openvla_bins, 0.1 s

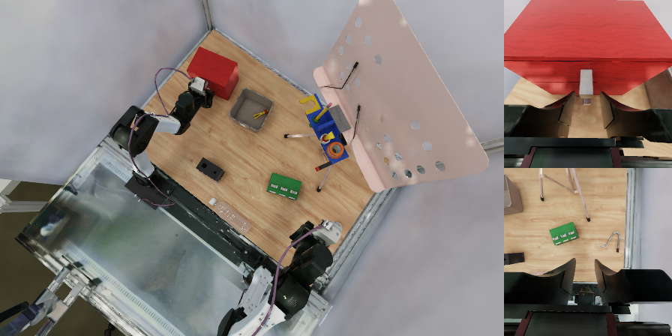R 186 204 781, 43 -49 76, 81 58 -8, 38. L -204 -356 1099, 40 -82 41, 91 42 -6, 50. Camera 1087, 1 -15 -99

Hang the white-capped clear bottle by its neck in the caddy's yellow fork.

117 127 134 125 126 116 150 124 136 126 127 127 128 141
